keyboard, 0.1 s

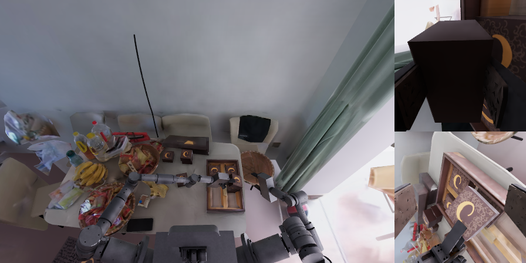R 365 1107 548, -29 65 70, 26 76 -59, 78. L 225 1188 573, 86 49 13, -49 87 3, 39. Camera 1303, -1 75 66, 100 1 0

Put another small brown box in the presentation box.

L> f1 z39
